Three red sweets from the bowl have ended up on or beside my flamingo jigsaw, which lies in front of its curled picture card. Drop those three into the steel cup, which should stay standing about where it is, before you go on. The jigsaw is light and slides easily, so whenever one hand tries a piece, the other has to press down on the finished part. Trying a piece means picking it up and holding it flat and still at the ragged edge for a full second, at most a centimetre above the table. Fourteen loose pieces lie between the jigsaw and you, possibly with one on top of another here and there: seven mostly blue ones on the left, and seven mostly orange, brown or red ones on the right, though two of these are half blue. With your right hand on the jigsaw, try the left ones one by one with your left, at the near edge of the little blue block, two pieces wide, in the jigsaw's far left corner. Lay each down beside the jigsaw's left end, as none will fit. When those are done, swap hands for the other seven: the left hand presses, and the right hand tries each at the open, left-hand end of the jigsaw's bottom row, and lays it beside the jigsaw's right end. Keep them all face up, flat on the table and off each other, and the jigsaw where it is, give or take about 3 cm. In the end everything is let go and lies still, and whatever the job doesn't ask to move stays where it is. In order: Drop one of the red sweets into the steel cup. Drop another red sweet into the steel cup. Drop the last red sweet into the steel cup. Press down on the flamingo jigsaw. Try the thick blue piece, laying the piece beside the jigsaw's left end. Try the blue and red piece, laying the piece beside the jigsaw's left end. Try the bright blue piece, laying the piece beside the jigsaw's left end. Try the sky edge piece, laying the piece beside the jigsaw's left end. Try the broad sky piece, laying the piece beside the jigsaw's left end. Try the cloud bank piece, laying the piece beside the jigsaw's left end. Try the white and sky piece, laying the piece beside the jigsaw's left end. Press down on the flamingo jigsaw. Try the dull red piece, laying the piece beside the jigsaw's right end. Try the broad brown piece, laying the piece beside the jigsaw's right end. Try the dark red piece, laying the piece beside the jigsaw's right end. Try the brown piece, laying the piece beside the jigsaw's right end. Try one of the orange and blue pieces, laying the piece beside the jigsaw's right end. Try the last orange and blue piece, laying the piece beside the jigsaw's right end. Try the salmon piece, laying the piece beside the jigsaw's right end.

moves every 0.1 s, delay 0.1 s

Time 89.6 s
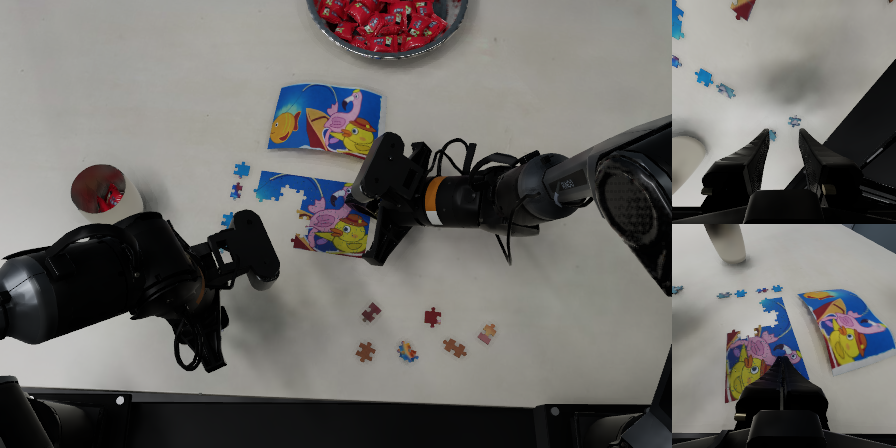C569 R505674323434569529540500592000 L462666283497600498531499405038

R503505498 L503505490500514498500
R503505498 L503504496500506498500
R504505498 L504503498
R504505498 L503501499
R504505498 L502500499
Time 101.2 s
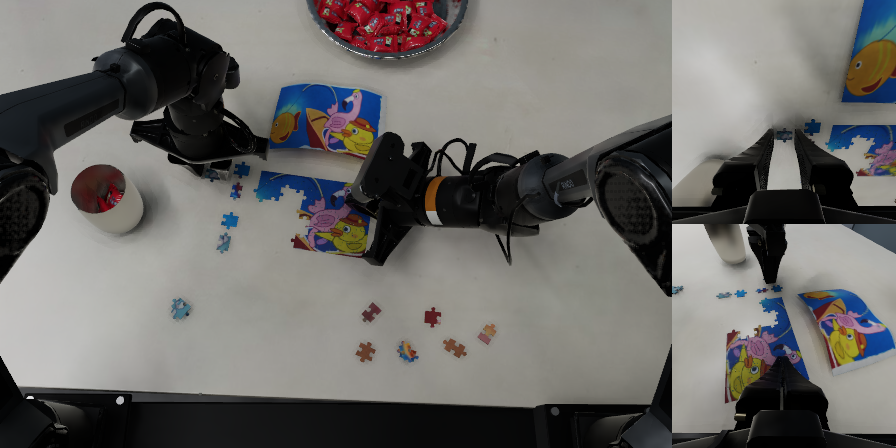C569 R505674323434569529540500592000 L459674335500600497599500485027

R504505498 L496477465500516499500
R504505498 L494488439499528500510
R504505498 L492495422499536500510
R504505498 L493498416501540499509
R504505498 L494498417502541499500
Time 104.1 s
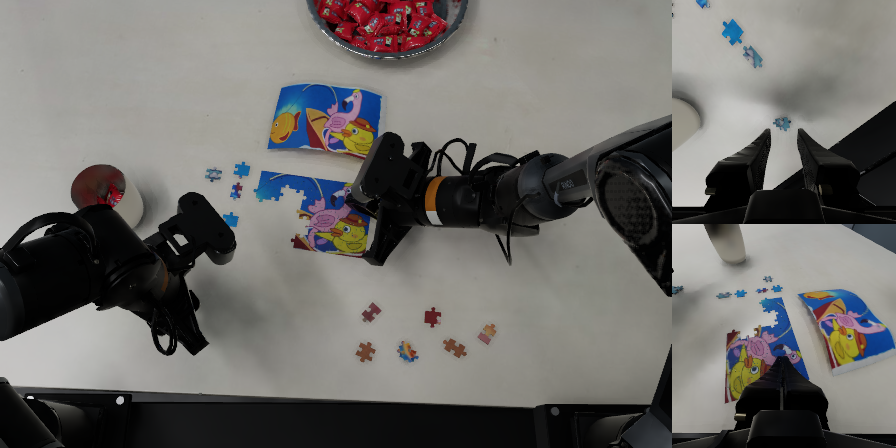C569 R505674323434569529540500592000 L453668288500600498568499427028

R504505498 L501504503500482501495
R504505498 L500508503500489501500
R504505498 L501512503500494500500
R504505498 L501515503
R504505498 L499516502
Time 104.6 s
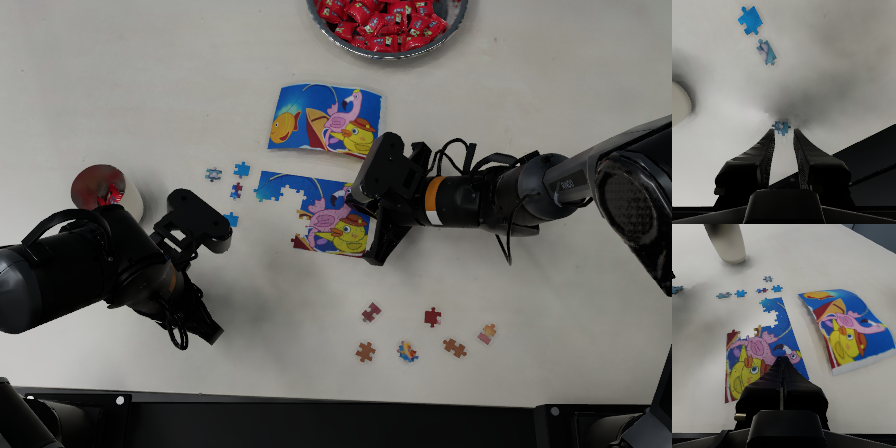C569 R505674323434569529540500592000 L454671288500600498579498438024

R504505498 L498513501
R504505498 L498509501
R504505498 L498505501
R504505498 L498503501
R504505498 L497502501
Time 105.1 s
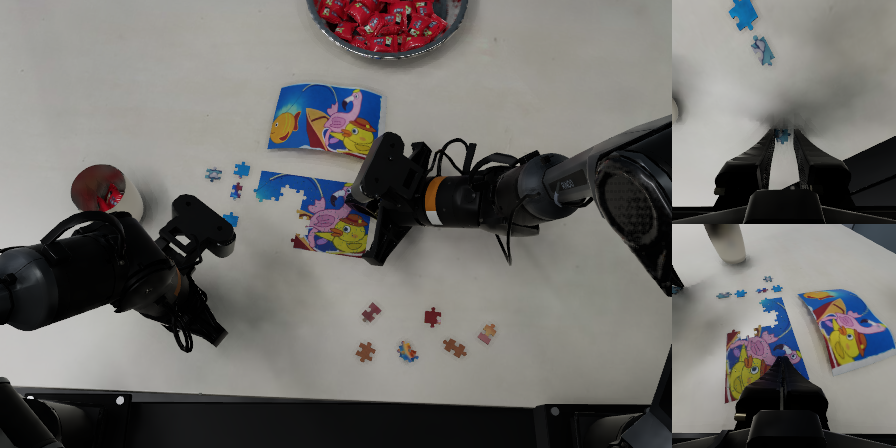C569 R505674323434569529540500592000 L454674289501600498579498438024

R504505498 L497502501
R504505498 L497502501
R504505498 L498502501
R504505498
R504505498
R504505498
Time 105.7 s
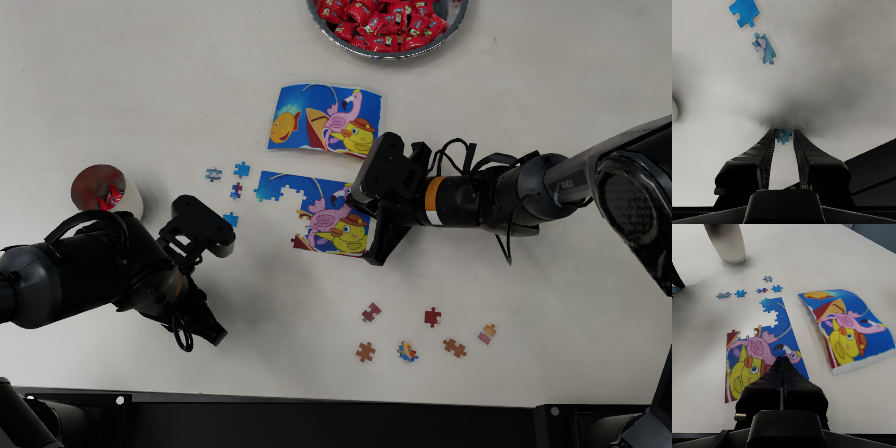C569 R505674323434569529540500592000 L454675289500600498579499439024

R504505498
R504505498
R504505498
R504505498
R504505498 L500500500500500501476
R504505498 L500500500500500501476
R504505498 L500497499500500500486
R504505498 L501493499500501500486
R504505498 L502484500500500500486
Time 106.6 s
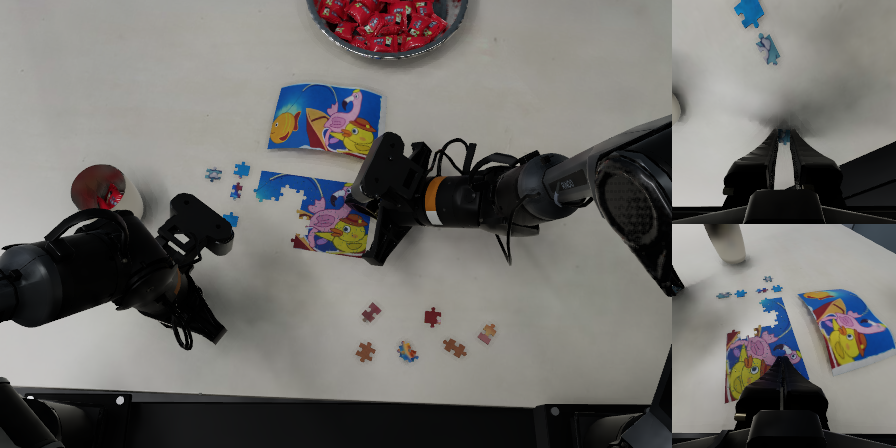C569 R505674323434569529540500592000 L453675289499600498579499439014

R504505498 L503475502
R504505498 L512476514500495499490
R504505498 L519481524500490499490
R504505498 L533488543500481499490
R504505498 L541493557499474500490
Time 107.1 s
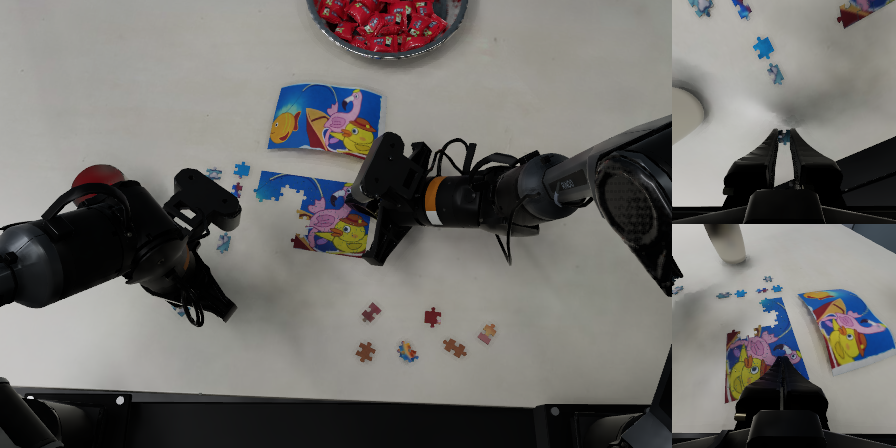C569 R505674323434569529540500592000 L459668297499600499584500446014

R504505498 L545496563499470500490
R504505498 L545496563499470499490
R504505498 L534499547499476499490
R504505498 L525501533499482499490
R504505498 L513508515499489500490
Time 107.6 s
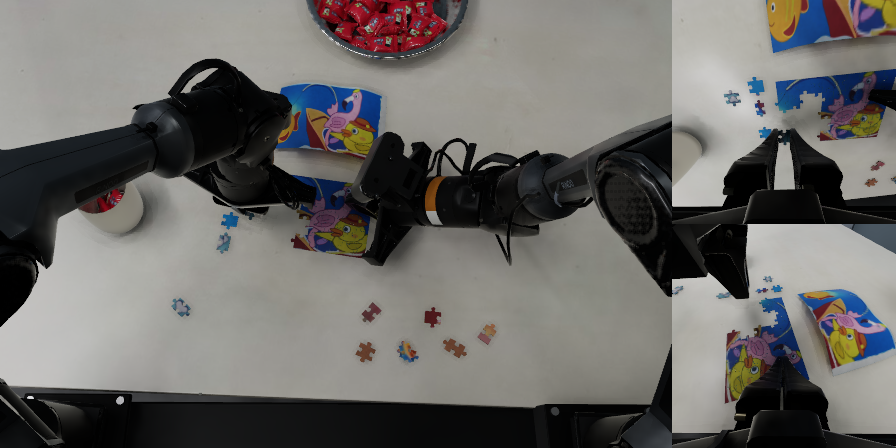C569 R505674323434569529540500592000 L475670321500600499597500477014

R504505498 L507513505499494500490
R504505498 L503511500499497500490
R504505498 L504507500
R504505498 L504502500
R504505498 L503499499
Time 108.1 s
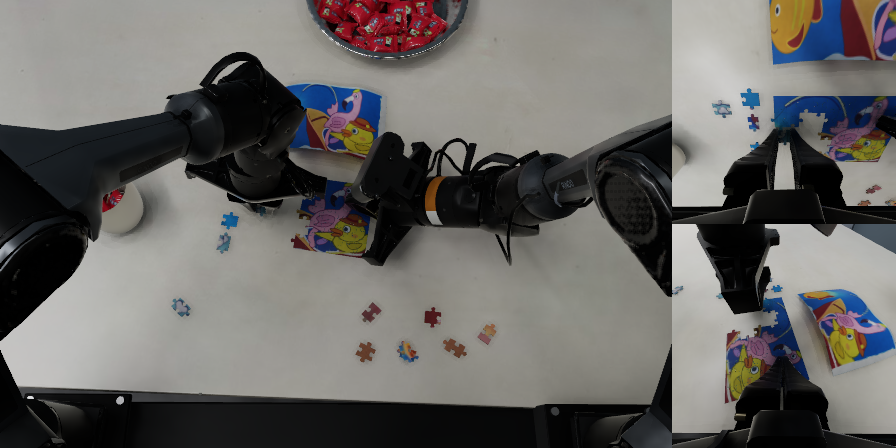C569 R505674323434569529540500592000 L476675323498600497599502484014

R504505498 L503498499
R504505498 L503498499
R504505498 L503498499
R504505498 L503498499
R504505498 L503498499
R504505498 L502498500
R504505498 L502498500
R504505498 L502499500
R504505498 L502499500
R504505498
R504505498
R504505498
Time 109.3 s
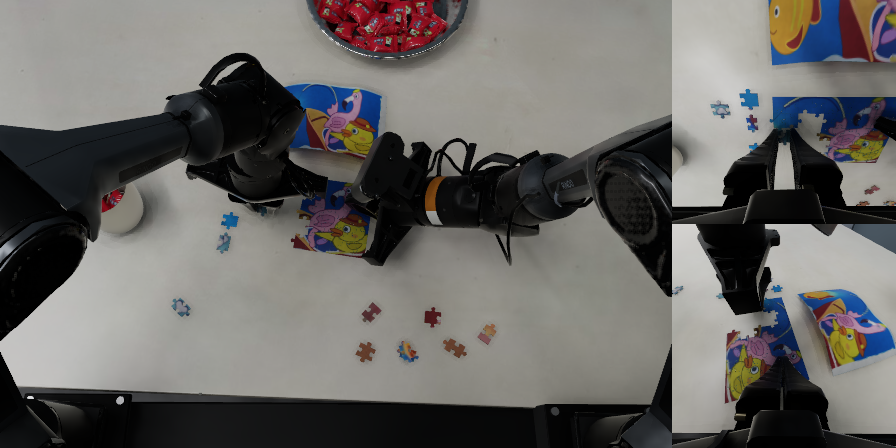C569 R505674323434569529540500592000 L477675323499600498599501485014

R504505498
R504505498
R504505498
R504505498
R504505498
R504505498
R504505498
R504505498
R503505498
R504505498
R504505498
R504505498
R504505498 L500498500
R504505498 L500496500
R504505498 L494491502500502500490
R504505498 L489487503
R504505498 L472487506499506500490
R504505498 L457490509499509501490
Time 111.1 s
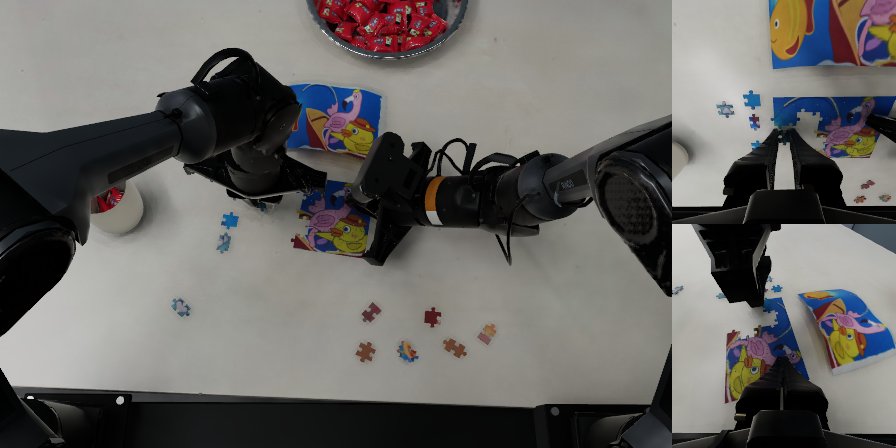C569 R505674323434569529540500592000 L475671324501600500599499483014

R504505498 L450499508498511501490
R504505498 L452506508498511501490
R504505498 L467513505499509501490
R504505498 L482516505500506500490
R504505498 L492514503501503500490
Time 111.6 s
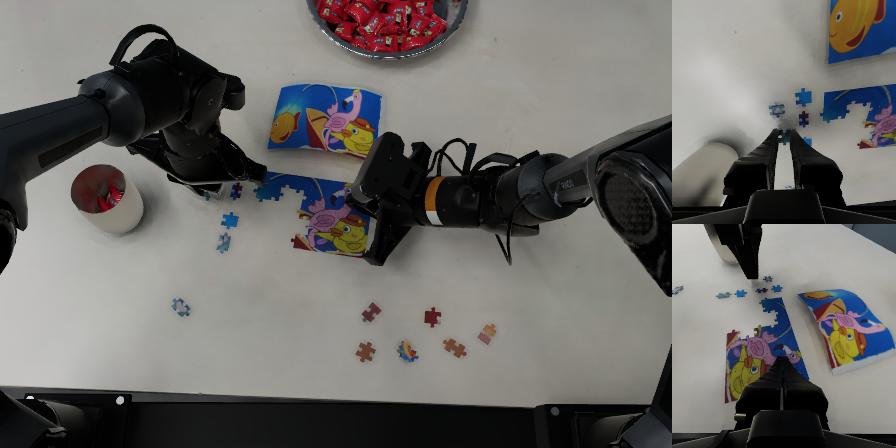C569 R505674323434569529540500592000 L459672327500600497596499472014

R504505498 L496511502
R504505498 L496509501
R504505498 L496507501
R504505498 L496506501
R504505498 L496506500
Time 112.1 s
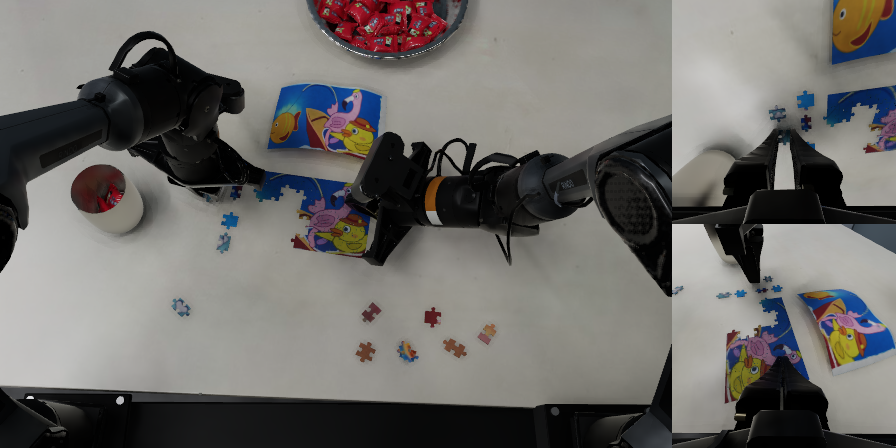C569 R505674323434569529540500592000 L459674327501600498596499471014

R504505498 L496505500
R503505498 L496504500
R504505498 L497503500
R504505498 L498502500
R504505498
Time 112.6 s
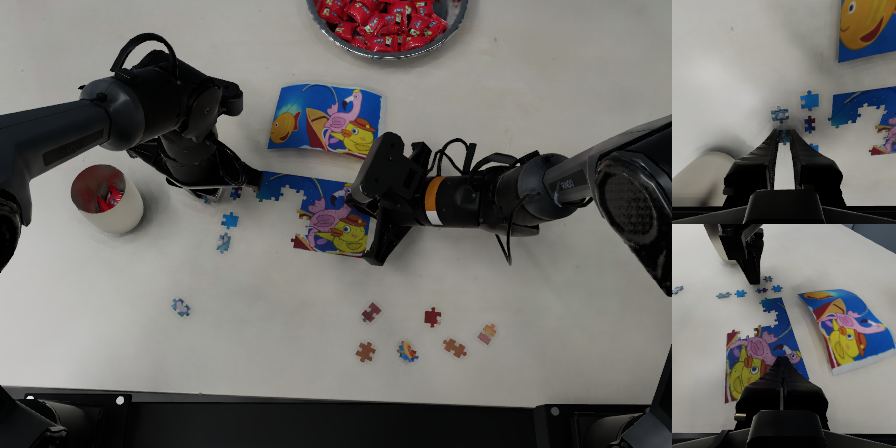C569 R505674323434569529540500592000 L458675327500600497596499471014

R504505498
R504505498
R504505498
R504505498
R503505498 L500500500500500500514
R504505498 L500500500500500500507
R504505498
R504505498
R504505498
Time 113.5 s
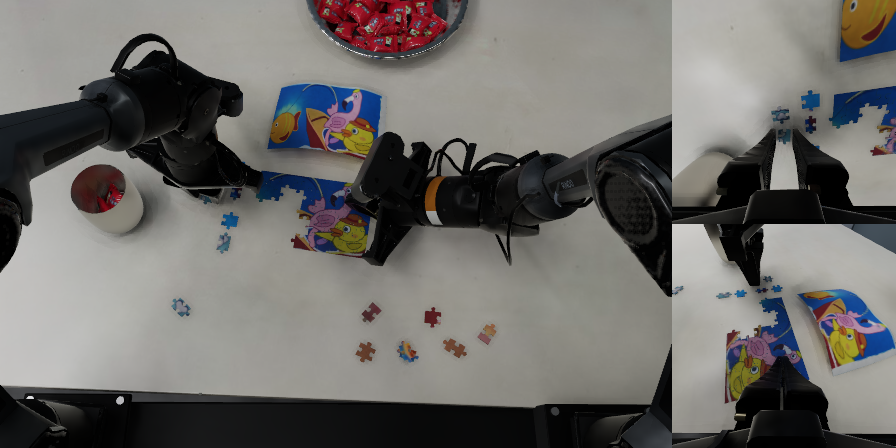C569 R505674323434569529540500592000 L458675327500600497596500471021

R504505498
R504505498
R504505498 L500496500
R504505498 L500493500
R504505498 L500483498500498500500
R504505498 L500473497500497500500
R503505498 L499472485500486500500
R504505498 L498476473500475499500
R504505498 L496485451500458499509
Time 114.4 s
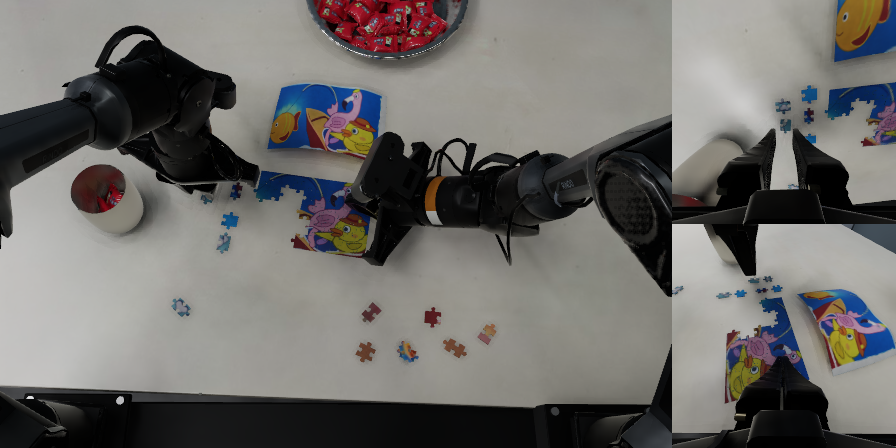C569 R505674323434569529540500592000 L457669325500600499597500478021

R504505498 L495493433499446500509
R504505498 L494497426498439500508
R504505498 L494497426499437499500
R504505498 L496498439499448499500
R504505498 L497499451499458499500
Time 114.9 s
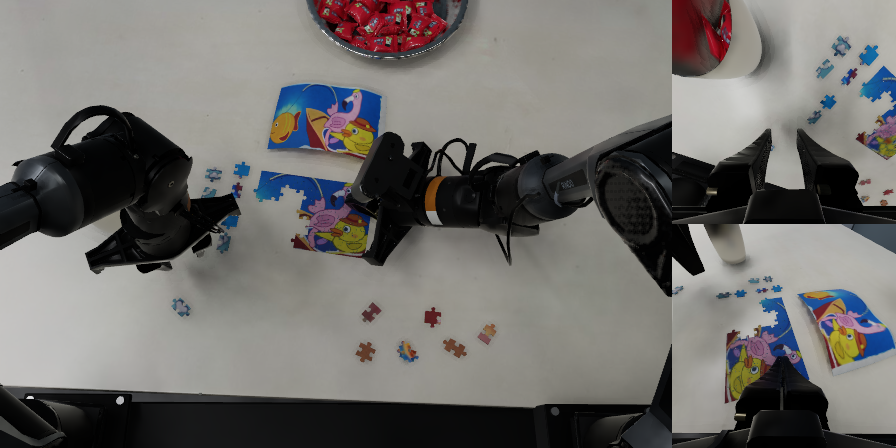C569 R505674323434569529540500592000 L454666298500600500583500556032

R504505498 L500502471499475499500
R504505498 L501505484499486500500
R504505498 L503504493500493499500
R504505498 L504503497500497499500
R504505498 L504502497
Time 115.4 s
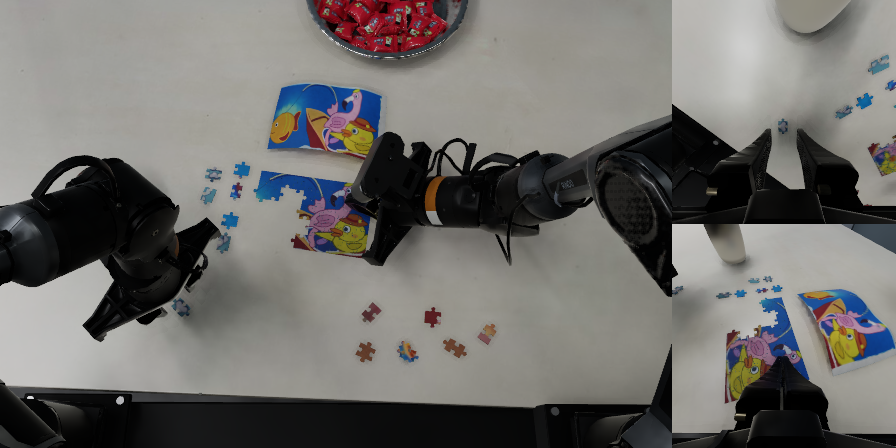C569 R505674323434569529540500592000 L453668291499600499570501572032

R504505498 L503501497
R504505498 L502500496
R504505498 L502500496
R504505498 L502500497
R503505498 L502500497
R503505498 L502500497
R504505498 L501500497
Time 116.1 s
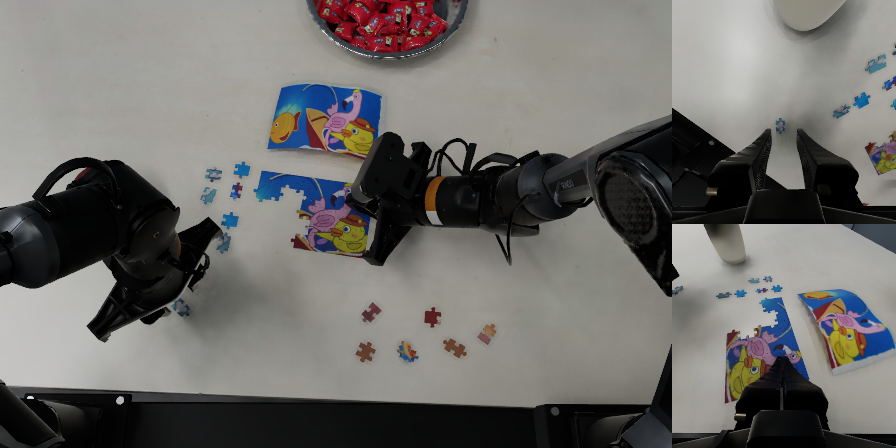C569 R505674323434569529540500592000 L454668291501600500569500572032

R504505498
R504505498
R504505498
R504505498
R504505498
R504505498 L499502499
R504505498 L498503498
R504505498 L497509497
R504505498 L497514497
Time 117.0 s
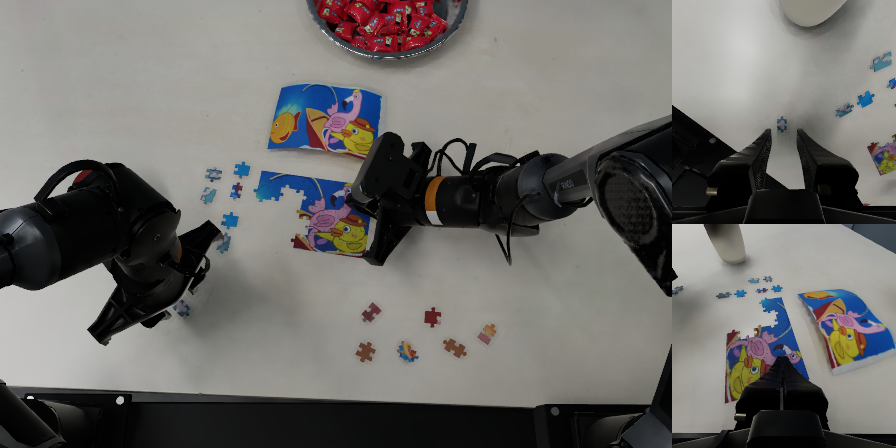C569 R505674323434569529540500592000 L453669289500600498569501572032

R504505498 L499518499
R504505498 L501519502
R504505498 L502514504
R504505498 L503509505
R504505498 L502505504
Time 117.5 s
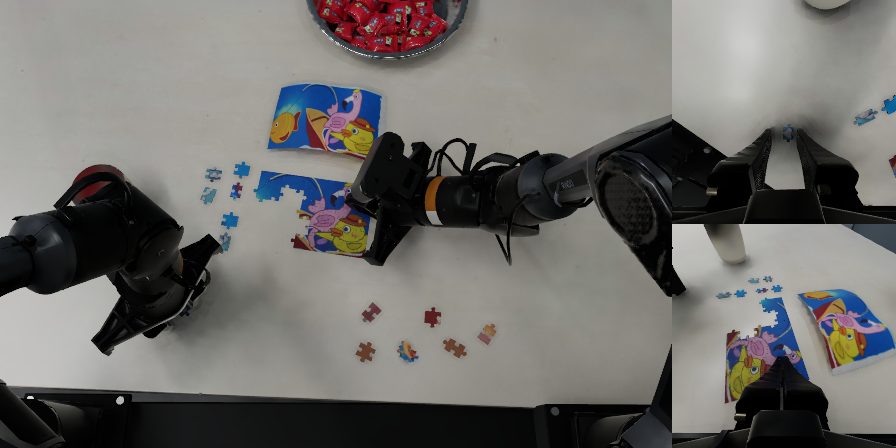C569 R505674323434569529540500592000 L452675288500600498569502572032

R504505498 L502503503
R504505498 L502502503
R504505498 L501502503
R504505498 L501502503
R504505498 L501502503
R504505498 L501502502
R504505498 L501502502
R504505498 L501502502501500499467
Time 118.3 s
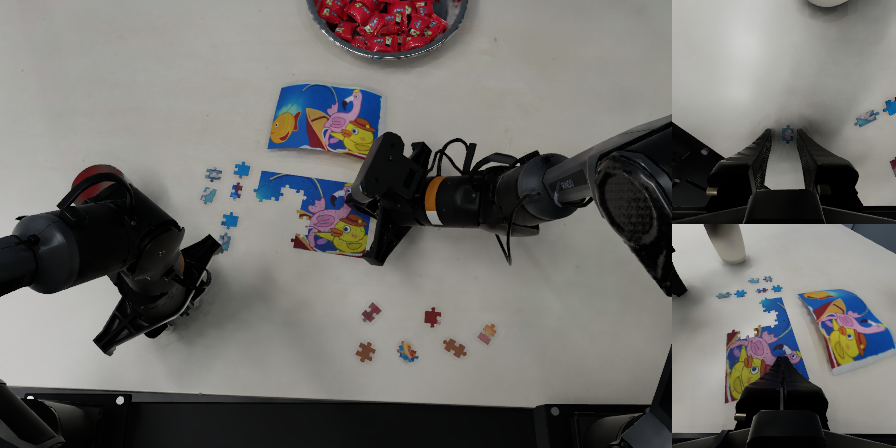C569 R505674323434569529540500592000 L452675288500600498569502573032

R504505498 L501502501501500499467
R504505498 L499498499500500500482
R504505498 L498491499499500501488
R504505498 L499480500500501501488
R503505498 L500470502500502500488
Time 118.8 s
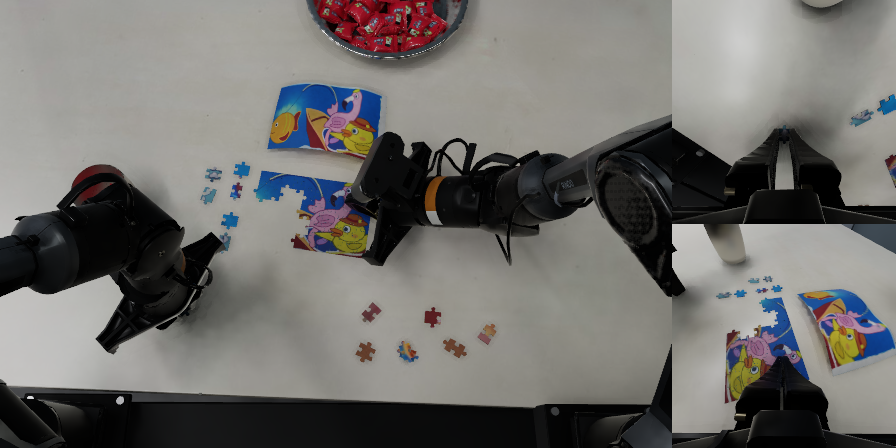C569 R505674323434569529540500592000 L453675288501600499569500573013

R504505498 L510470515500512500490
R504505498 L519475527500521500490
R504505498 L533484546500537500490
R504505498 L542490560500550500490
R504505498 L546493566501556501490
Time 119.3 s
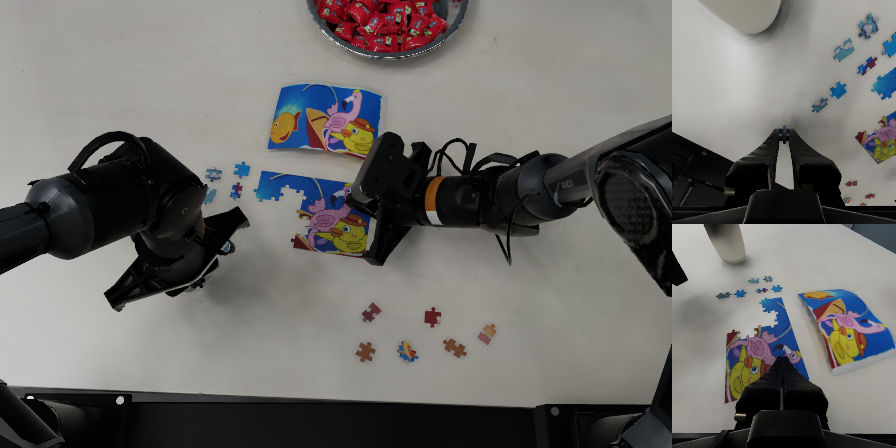C569 R505674323434569529540500592000 L461668299501600498585500553013

R504505498 L545493567501557501490
R504505498 L534495552500545501490
R504505498 L525497538500534501490
R504505498 L512504520500519501490
R504505498 L504510510500510501490
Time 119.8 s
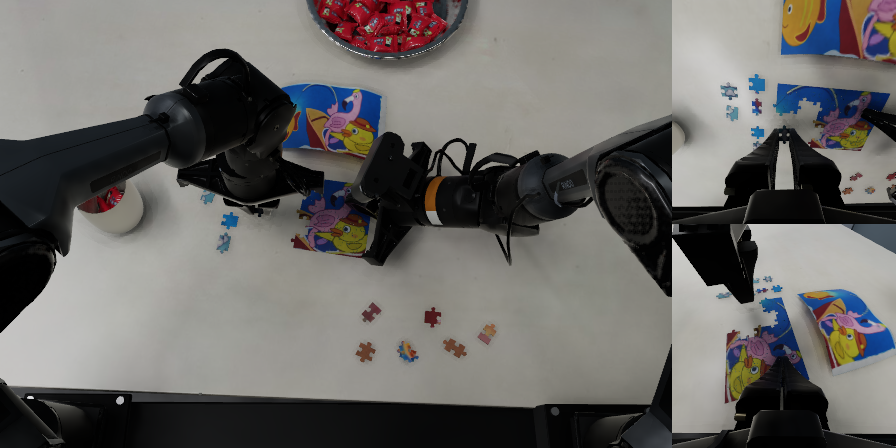C569 R505674323434569529540500592000 L477670320501600497600499491013

R503505498 L501508506501504501490
R504505498 L501504505
R504505498 L500499505
R504505498 L500497503
R504505498 L500495503
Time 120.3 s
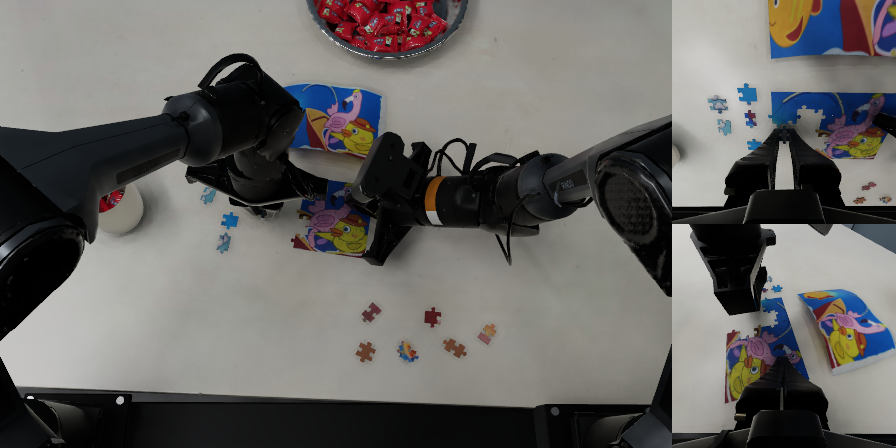C569 R505674323434569529540500591000 L477675321499600496599500486013

R504505498 L500495503
R504505498 L500494503
R504505498 L500494503
R504505498 L500495503
R504505498 L500495502
R504505498 L501495502
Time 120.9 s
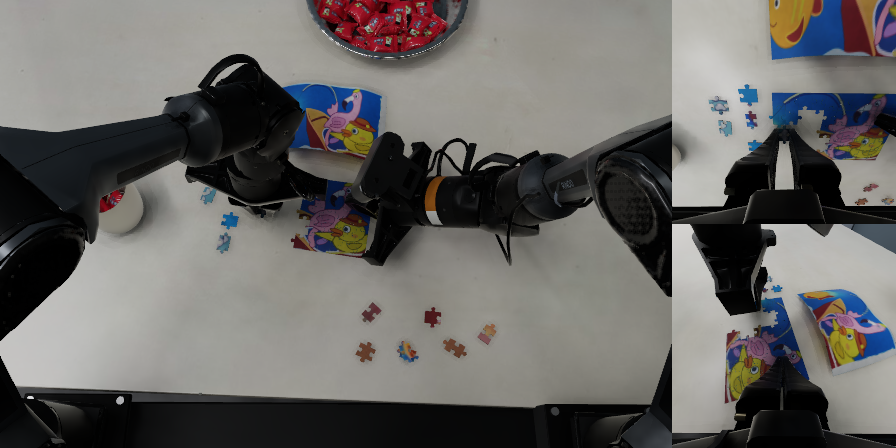C569 R505674323434569529540500591000 L477675322499600497599501486013

R504505498 L501496502
R504505498 L501497502
R504505498 L501498502
R504505498 L501498501
R504505498
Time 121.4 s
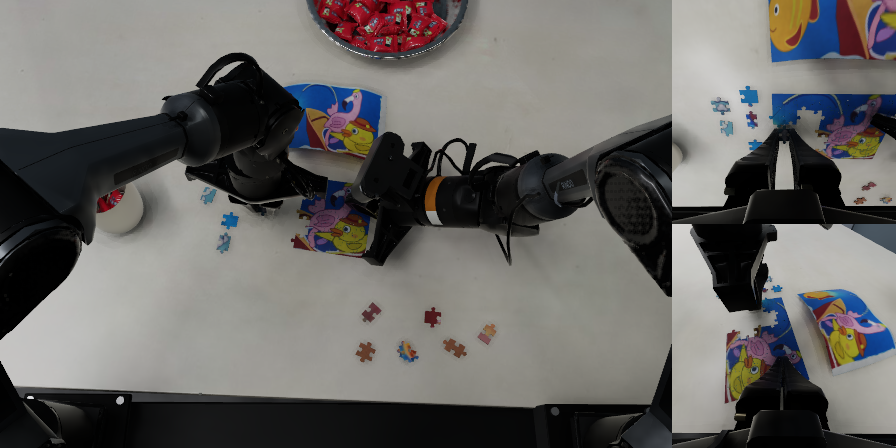C569 R505674323434569529540500591000 L477674322499600498599500486013

R504505498
R504505498
R504505498
R504505498 L500501500
R504505498
R504505498
R504505498 L500502500
R504505498
R504505498
R504505498
R504505498
R504505498
R504505498
R504505498
R504505498
R504505498
R504505498
R504505498
R504505498
R504505498
R504505498
R504505498
R504505498
R504505498
R504505498
R504505498
R504505498
R504505498
R504505498
R504505498
R504505498
R504505498
R504505498 L500499500
R504505498 L500497500
R504505498 L494492499500506500490
R504505498 L488487498500511500490
R504505498 L472487494500524500490
R504505498 L456489490500535500490
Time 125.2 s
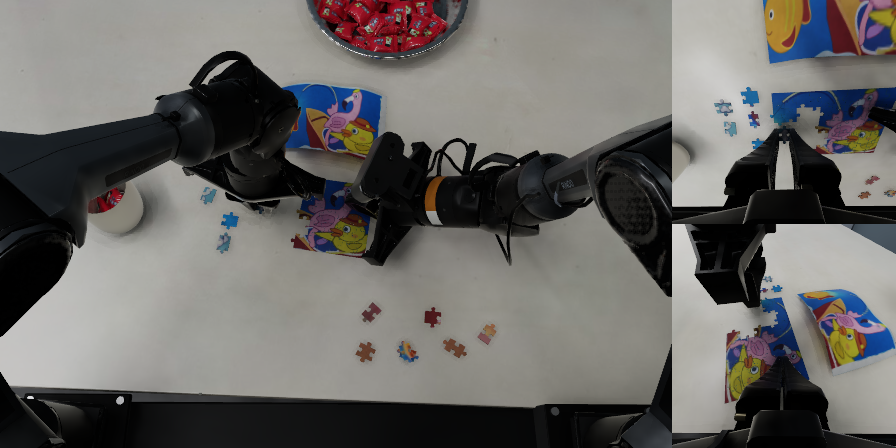C569 R505674323434569529540500591000 L475672322500600498597500477013

R504505498 L451496489500539500490
R504505498 L454501492501539499490
R504505498 L470508496501528499490
R504505498 L483513499502518499490
R504505498 L493511501502508498490
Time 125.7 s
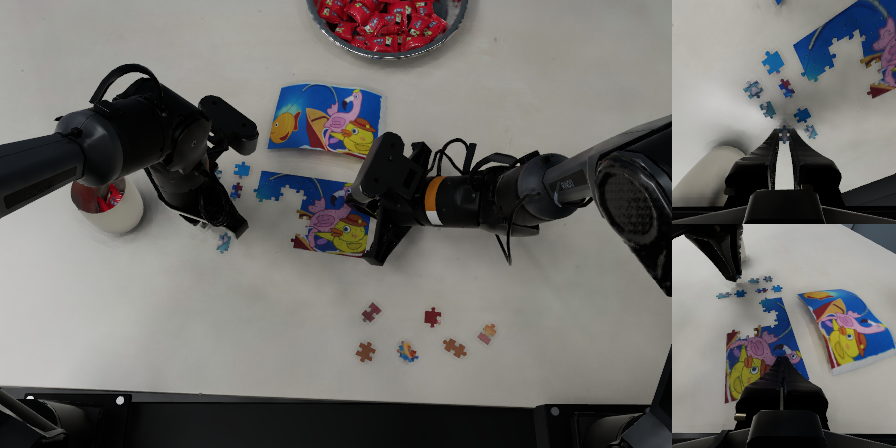C569 R505674323434569529540500591000 L457673317498600496575499434013

R504505498 L498508502502503498490
R504505498 L499504502
R504505498 L500503501
R503505498 L500502499
R504505498 L499502499
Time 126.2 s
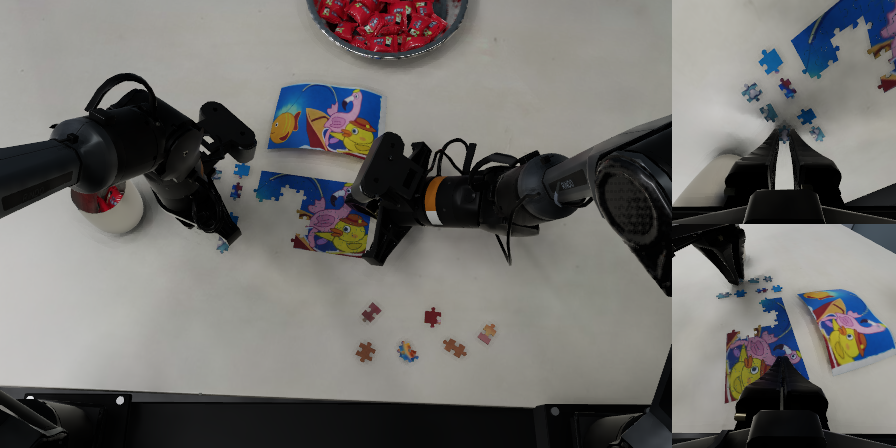C569 R505674323434569529540500591000 L457674318499600498573499431013

R504505498 L499502499
R504505498 L499502499
R504505498
R504505498
R504505498
R504505498
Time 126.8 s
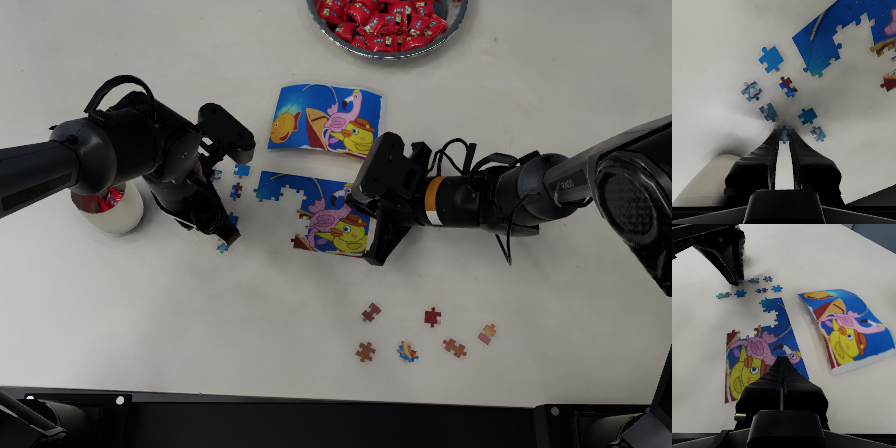C569 R505674323434569529540500591000 L456675318499600498573499432013

R504505498
R504505498
R504505498
R504505498 L500500500500500500514
R504505498 L500500500500500500508
R504505498 L500500500500500500505
R503505498
R504505498
R504505498
R504502498 L500497500
R504498498 L500495500
R504487499500500497514 L501488500
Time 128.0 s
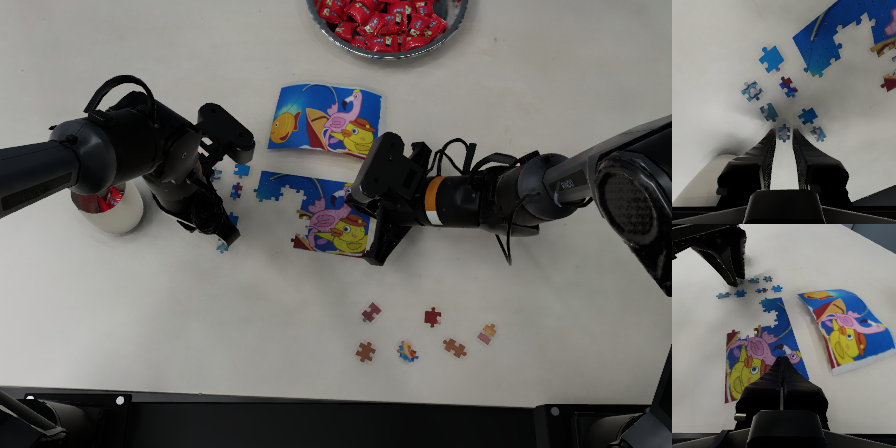C569 R505674323434569529540500591000 L456675318499600498573499432021

R504475501502499497509 L502480501499498499500
R502474507509497492513 L508479506497490494500
R497472512515494490507 L515482510495481490500
R495472518523490484513 L525488517489467483487
R494469522528486479509 L533493521483457478487
